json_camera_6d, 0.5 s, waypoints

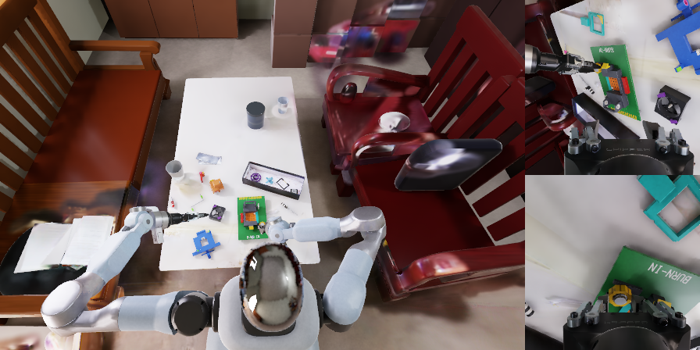R 1 260 1425, -25 8 97, -89 38 -26, 32. L -272 187 1263, 69 1 72, -71 20 68, 62. Camera 1383, 2 -53 -85
{"right": {"position": [0.001, 0.260, 1.425], "rotation": [0.391, 0.920, 0.028, -0.886, 0.384, -0.261], "gripper": 0.032}, "left": {"position": [-0.272, 0.187, 1.263], "rotation": [0.139, 0.980, -0.144, -0.707, 0.201, 0.678], "gripper": 0.062}}

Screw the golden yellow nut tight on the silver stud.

{"right": {"position": [-0.001, 0.260, 1.423], "rotation": [0.183, 0.983, -0.008, -0.974, 0.180, -0.139], "gripper": 0.000}, "left": {"position": [-0.272, 0.187, 1.262], "rotation": [0.140, 0.980, -0.144, -0.707, 0.201, 0.678], "gripper": 0.062}}
